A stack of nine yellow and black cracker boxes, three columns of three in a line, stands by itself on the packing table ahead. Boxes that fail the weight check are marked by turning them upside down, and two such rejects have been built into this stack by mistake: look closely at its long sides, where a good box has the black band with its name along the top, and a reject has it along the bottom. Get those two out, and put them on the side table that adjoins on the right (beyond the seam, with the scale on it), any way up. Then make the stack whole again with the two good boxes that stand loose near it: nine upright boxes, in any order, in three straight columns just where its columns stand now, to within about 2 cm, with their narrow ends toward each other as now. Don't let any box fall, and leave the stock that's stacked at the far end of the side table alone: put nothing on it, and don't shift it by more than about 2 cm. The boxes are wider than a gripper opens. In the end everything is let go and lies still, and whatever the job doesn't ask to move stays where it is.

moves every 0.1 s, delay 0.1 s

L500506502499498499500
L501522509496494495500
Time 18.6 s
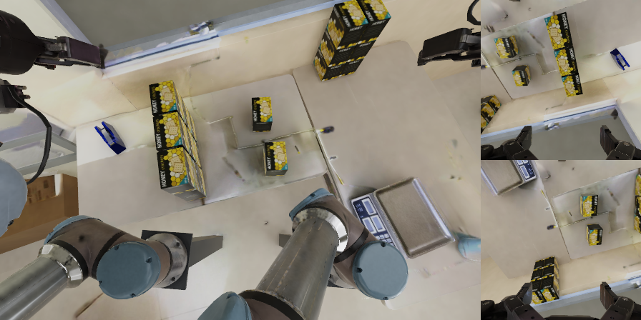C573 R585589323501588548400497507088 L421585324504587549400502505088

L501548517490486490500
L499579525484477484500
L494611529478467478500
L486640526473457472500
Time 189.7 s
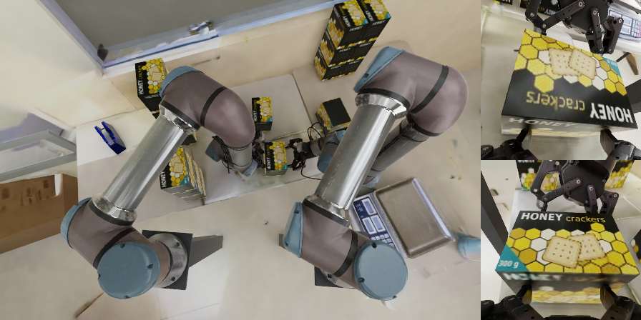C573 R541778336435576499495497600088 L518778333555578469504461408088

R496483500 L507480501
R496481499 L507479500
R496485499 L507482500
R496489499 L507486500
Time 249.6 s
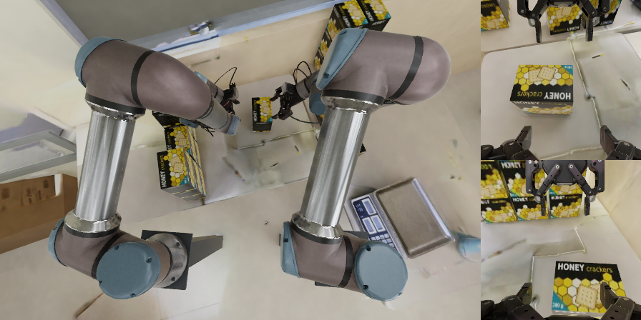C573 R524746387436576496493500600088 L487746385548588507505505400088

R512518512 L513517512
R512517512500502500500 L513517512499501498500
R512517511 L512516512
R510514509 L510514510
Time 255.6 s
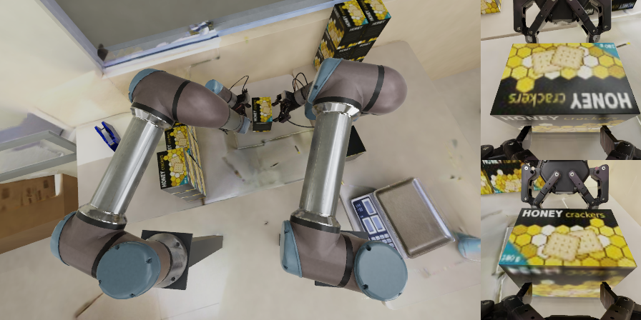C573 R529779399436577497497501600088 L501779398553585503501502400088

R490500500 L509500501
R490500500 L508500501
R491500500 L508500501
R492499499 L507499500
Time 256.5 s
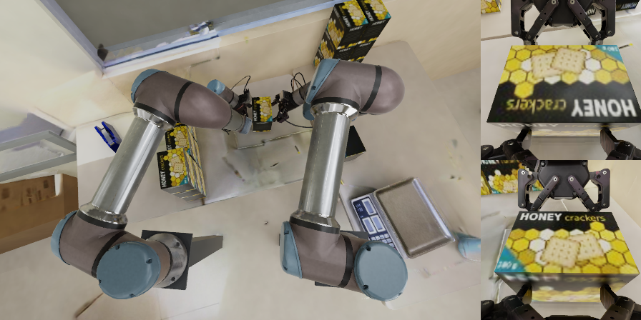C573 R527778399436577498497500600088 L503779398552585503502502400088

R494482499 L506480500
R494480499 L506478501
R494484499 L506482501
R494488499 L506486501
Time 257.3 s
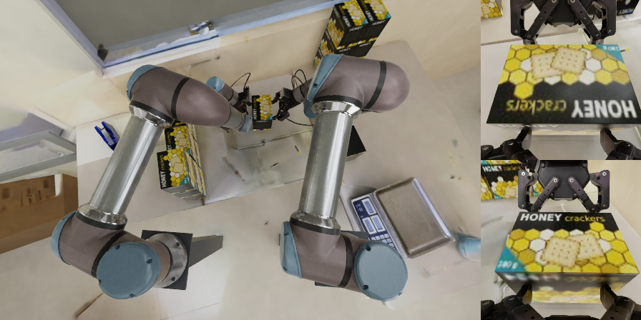C573 R527773399436577498497501600088 L503774398552586503502502400088

R494497499 L506495501
R495497500 L506495501
R495497500 L507495501
R495497500 L507495501
R495498500 L507495501
R495498500 L507495501
R495498500 L507495501
R495498500 L507495501
R492493497 L504490498
R489489494 L501486494
R487485491 L499482491501500499500
R485482489 L497479489
R484480488500499500500 L496477488
R483479487 L495477488
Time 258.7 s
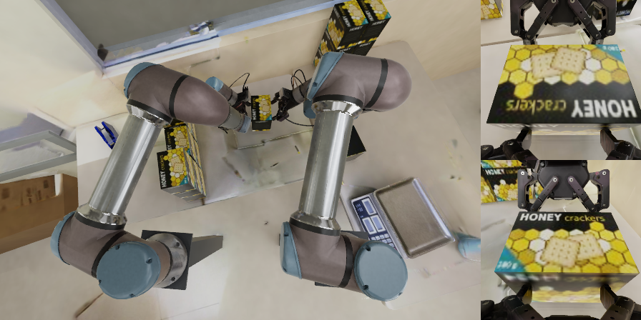C573 R525771397436577498497501600088 L501771396552586503503502400088

R483479487500498500500 L495477488501499499500
R484481489 L496479489
R484482489 L496479489
R483482489 L495479489
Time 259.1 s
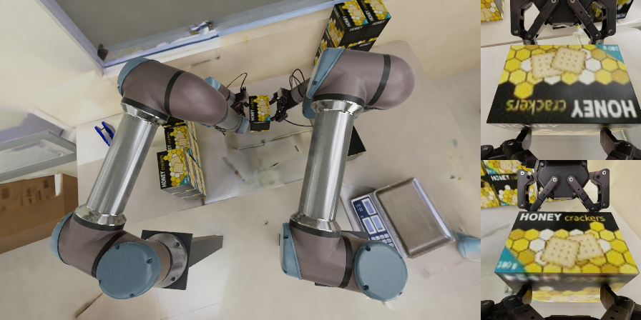C573 R523766394437577497496501600088 L499767393552586503504502400088

R483481488 L495478489
R483480488500498501500 L495478489
R482480488 L494477488501500499500
R482479488 L494477488
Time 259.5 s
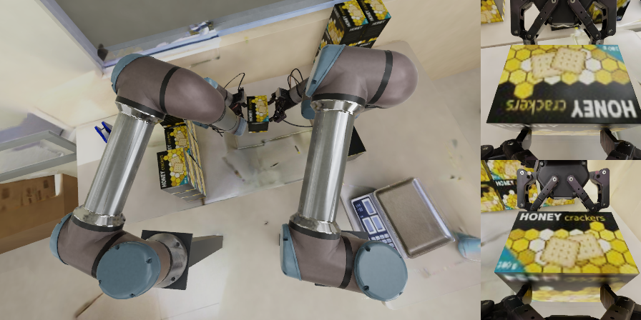C573 R521763391437577496496501600088 L496763390551586504504502400088

R482479487 L494477488
R482479487 L494477488501499499500
R484483490 L496481491
R484483490501499501500 L496481491
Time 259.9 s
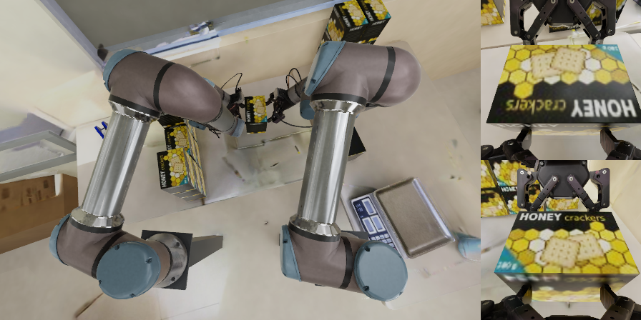C573 R518758388437577496495501600088 L494759387551586504505502400088

R483483490 L495481491
R482482489501498501500 L494479490
R481480488 L494478489
R481480488 L493478489
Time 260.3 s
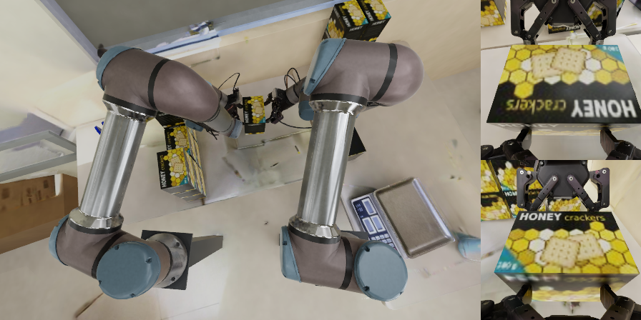C573 R516755386437577496494501600088 L491756384551586505506502400088

R481480487 L493478488501500499500
R481480487 L493478488
R481480487500498501500 L493478488
R480480487 L493478488501499499500
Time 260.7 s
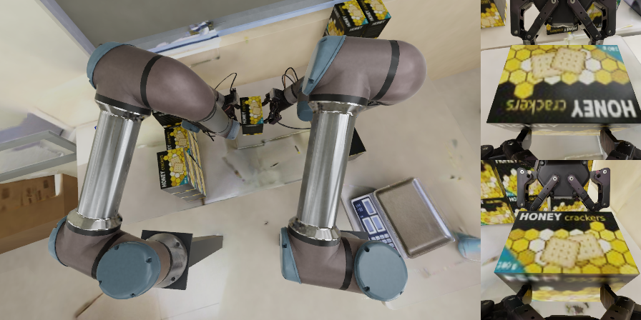C573 R513751383437577495493501600088 L489752381551586505507502400088

R480480487 L492478488
R480480487 L492478488
R479480487 L492478489
R479480487500498501500 L491478489
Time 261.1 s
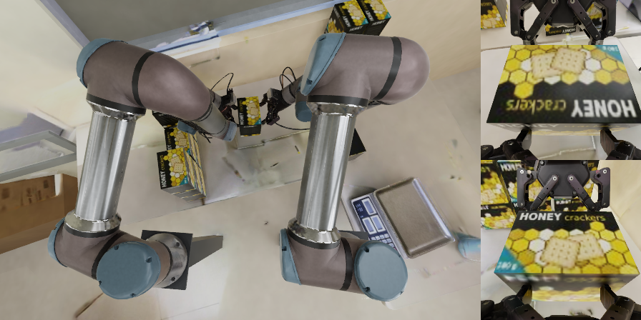C573 R510747380437577494492501600088 L486747378551586505508502400088

R479480487 L491478489
R479480487 L491478489501500499500
R479480487 L491478488
R482484489 L495482491
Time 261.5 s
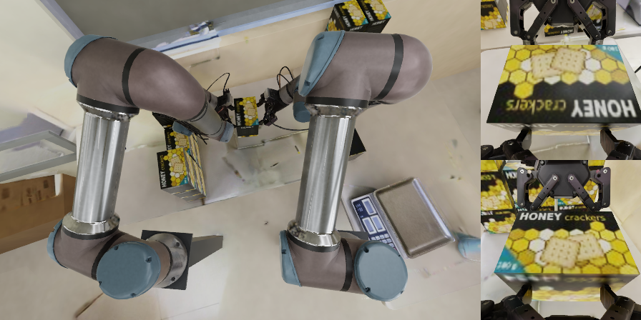C573 R507743378437577494491501600088 L482743375551586506508502400088

R482484489 L494482491
R482484489 L494482491501500499500
R481483488500498501500 L493481491
R480482488 L492480490
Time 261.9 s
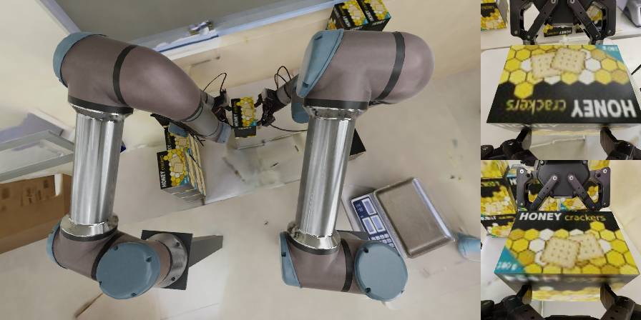C573 R504740375437577493491501600088 L480740373550586506509502400088

R479481487 L491479489501499499500
R478481487 L491479489
R478481486 L490479489
R478481487500498502500 L490479489
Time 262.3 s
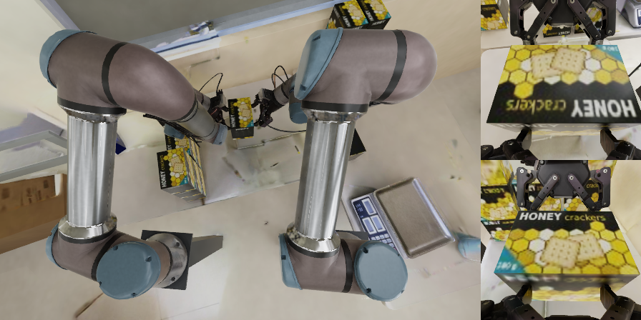C573 R501736373437578493490501599088 L477736370550586506510502401088

R481484489 L493483492
R481485489 L493483492
R481485489 L493483492
R479484488 L491482491501500499500
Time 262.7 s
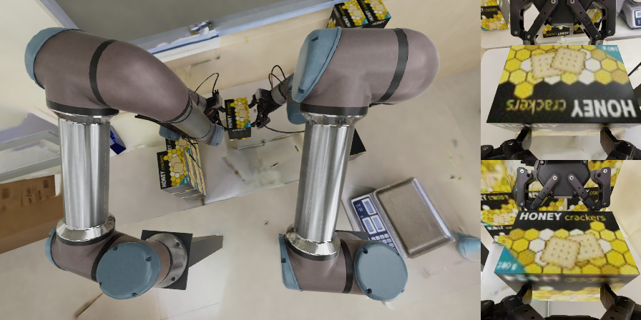C573 R498733370437577492489501599088 L473733367550586507511502401088

R478483487 L490481490
R477482487 L489481489
R477482486500498501500 L489481489501499499500
R477482486 L489481489
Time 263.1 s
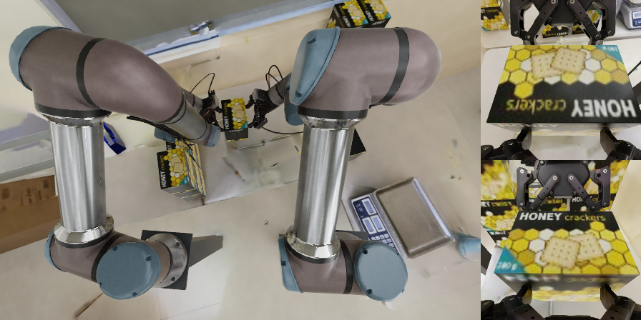C573 R494729368437577492488501599088 L470730365550586507511502401088

R477482486 L489481489
R477482487 L489481489
R476482487 L488481490
R475483487 L487481490
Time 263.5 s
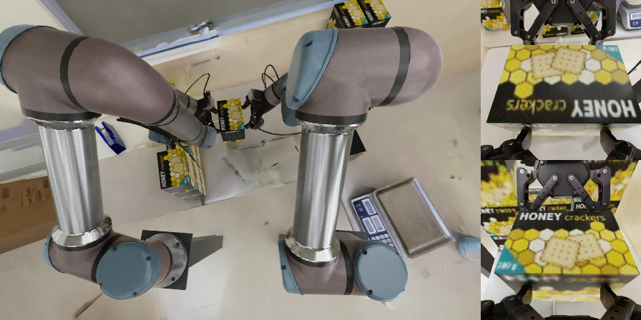C573 R491726365437577491487501599088 L467726362550586508512502401088

R475483487500498501500 L487481490501500498500
R475483487 L487482490
R475483487 L487482489
R475483486 L487482489501499499500
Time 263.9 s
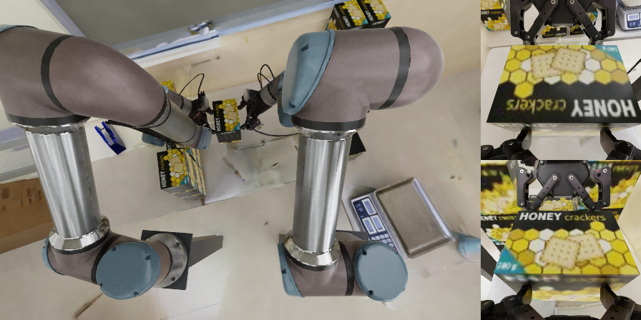C573 R486722363437577491486501599088 L462723359550586508513502401088

R475483486 L487482489
R479486489 L491485492
R478487489 L490485493
R477487489 L489486493
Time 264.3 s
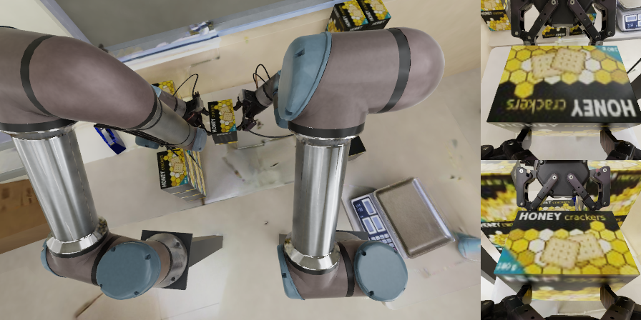C573 R483719360437577490486501599088 L459719356550586509514502401088

R475486489500498501500 L487486492
R473486488 L485485492
R472486488 L484485491500500499500
R473486488 L485484491
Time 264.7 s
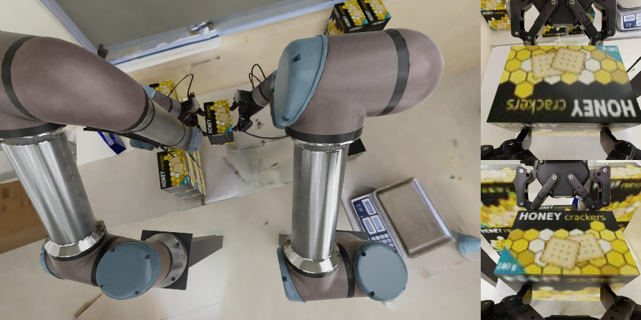C573 R479717359437577490485501599088 L455717354550586509514502401088

R473486488 L485484491
R476488489 L489487493
R476488490 L488488493501500498500
R475489490500498501500 L487488493
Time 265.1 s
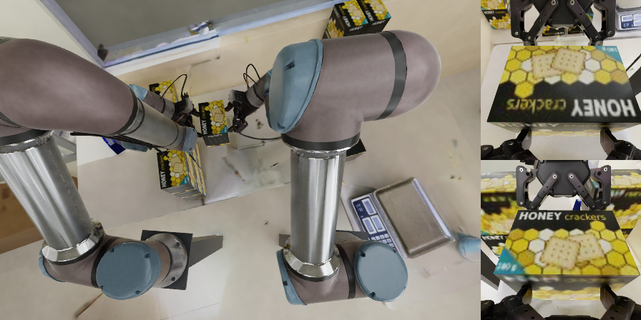C573 R474714357437577490485501599088 L450714352550586509515502401088

R474489490 L486488493
R471488489 L483488493501499499500
R470488489 L482488493
R470488489 L482488493
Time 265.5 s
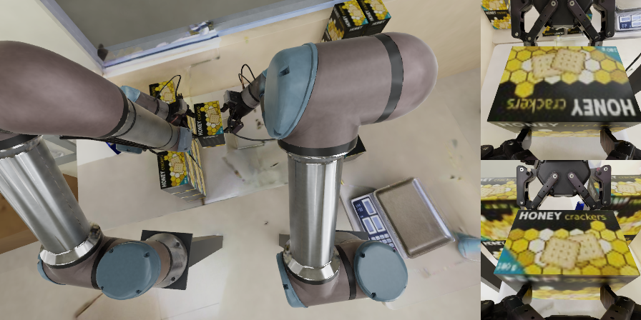C573 R470712355438577489484501599088 L446712350550586509516502401088

R475490491 L487489494
R474490491 L486490495
R473491491500498501500 L485491495
R472491491 L484491495
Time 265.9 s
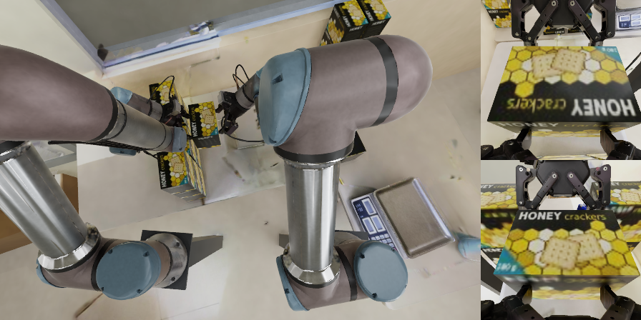C573 R465711353438577489484501599088 L442710349550586510516502401088

R470491491 L482492494501500498500
R468492490 L481492494
R468492490 L481492494
R472493491 L485492495
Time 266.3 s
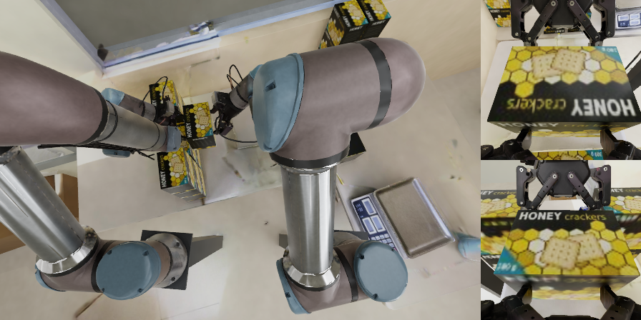C573 R460709352438577488483501598088 L437709347550586510517502401088

R472494492 L484493495
R471495492501498501500 L483494495501499499500
R470495492 L482495495
R468496492 L480495495
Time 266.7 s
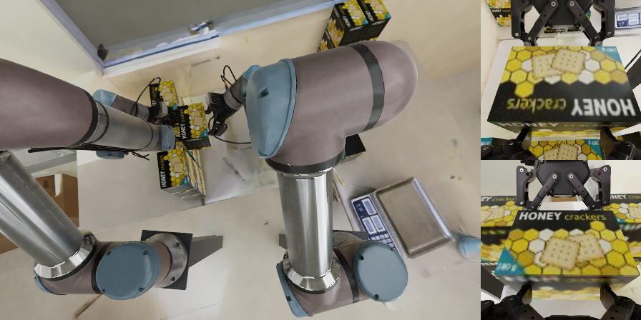C573 R456708351438577488482501598088 L432708346550586511517502402088

R467496491 L479496495
R468496491 L480496495
R468496491 L480495496
R471496492 L483496497
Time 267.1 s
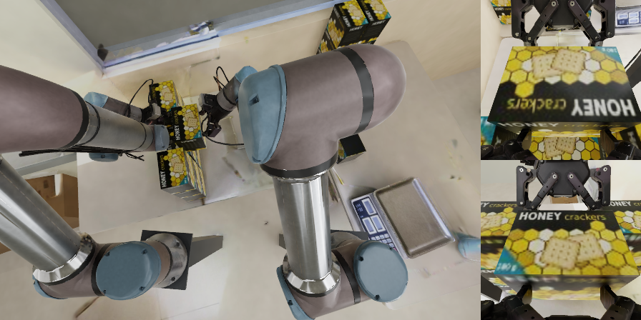C573 R450708349438577488482501598088 L426708344550586511518502402088

R470497493 L482496497
R470498493500498501500 L482497497500500499500
R469499493 L481498497
R468499493 L480498497
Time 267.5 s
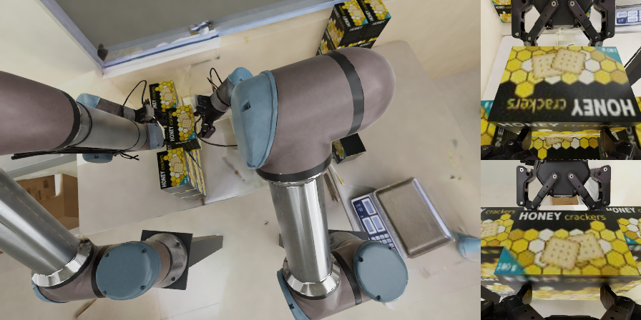C573 R445708348438577488481501598088 L421708343550586511518502402088

R468499492 L480499497501499498500
R471499493 L482498497
R471500493 L483500497
R473502493 L485501498
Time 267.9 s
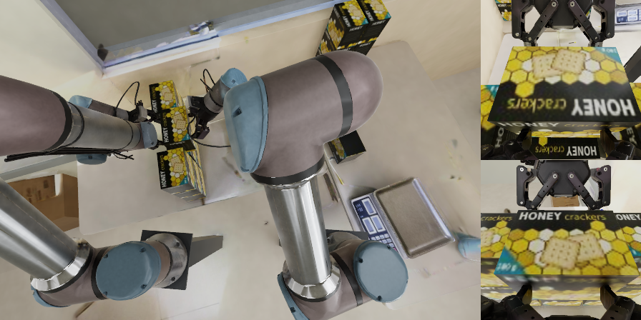C573 R439708347438577487480501598088 L416708342550586512519502402088

R474503493 L486502498
R476503494 L488503498
R479502494 L491502499
R480503494 L492503499
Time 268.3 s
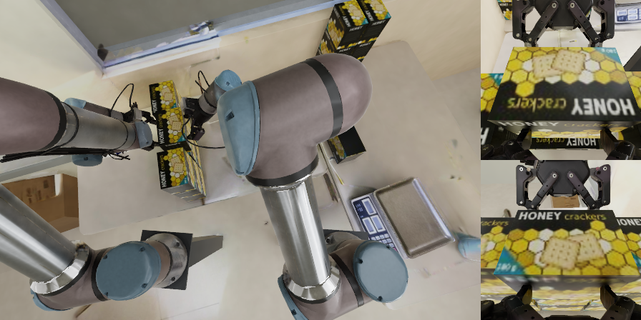C573 R435709347438577487480501598088 L411709341551585512520502402088

R482503495500498501500 L494504499
R483504495 L495505500
R484504495 L496505500
R486505495 L497505500
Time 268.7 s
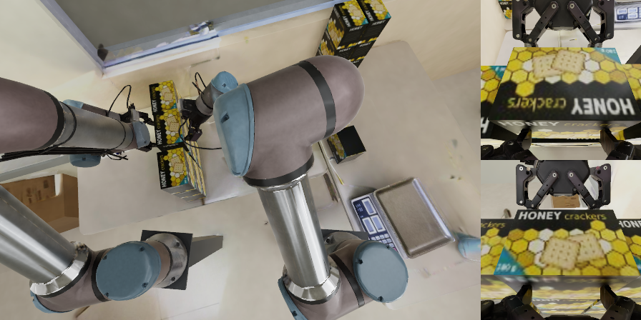C573 R433710346438577487480501598088 L409710341551585512520502402088

R488505495 L499505500
R489504495 L500505500
R490504496 L501505501
R491503496 L502504501
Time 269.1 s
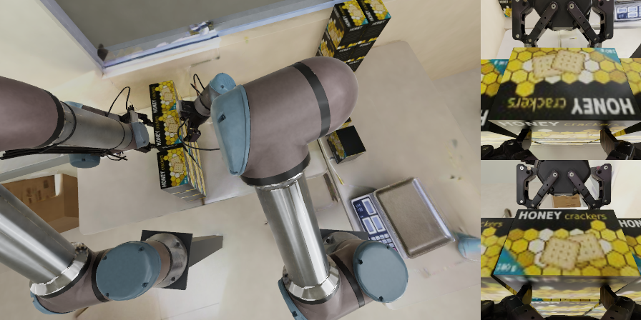C573 R431712346438577486479501598088 L408712341551585512520502402088

R491502496 L503503501
R492502496 L504503501
R493502496 L504503501
R493502497 L504503502
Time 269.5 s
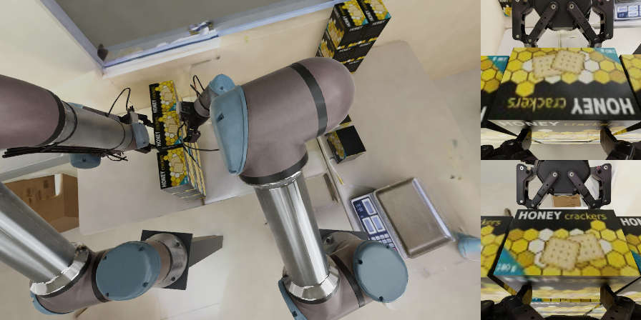C573 R431713346438577486479501598088 L407713340551585512520502402088

R493502497 L504503502
R493501497 L504502502
R493500496 L504502502
R493500497 L505502502
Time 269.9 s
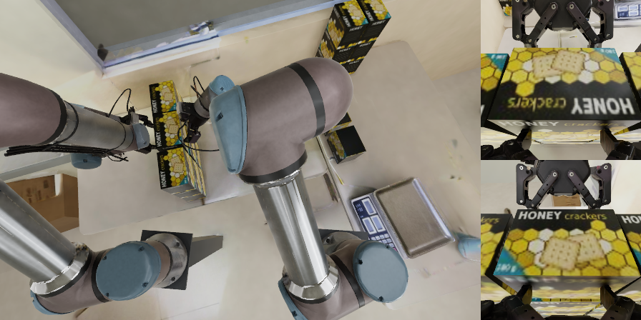C573 R431714346438577486479501598088 L407714340551585512520502402088

R493500497 L505502502
R493501496 L505502501
R493501496 L505502501
R493501496 L505502501
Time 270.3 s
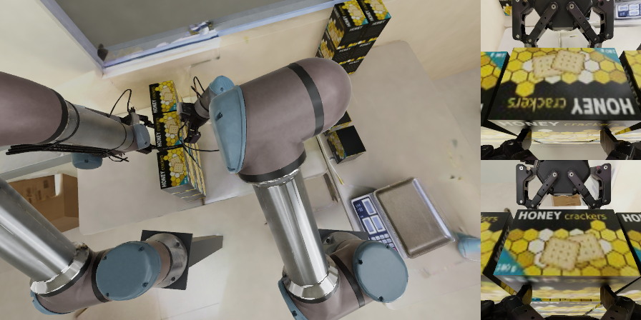C573 R431715346438577486479501598088 L407715341551585512520502402088

R493501496 L505502501
R493501496 L505502501
R493500496 L505501501
R493499496 L505500501
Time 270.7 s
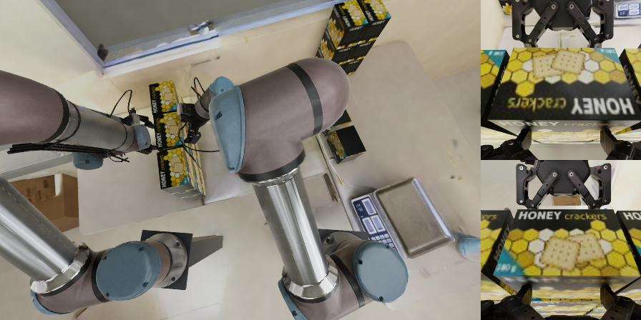C573 R431716346438577486479501598088 L407716341551585512520502402088

R493498496 L505500501
R493498496 L505499501
R493498496 L505499501
R493498496 L505499502
R493498496 L505499502
R493498496 L505499501
R494498496 L505499501
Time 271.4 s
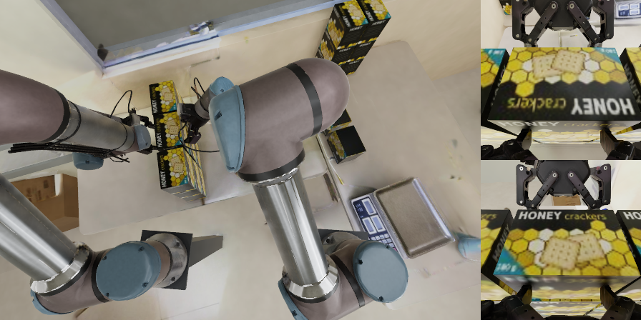C573 R431716346438577487479501598088 L407716341551585512520502402088

R493498496 L505498501
R493498496 L505498501
R493498496 L505498502
R493498497 L505498502
R499498498 L499498500
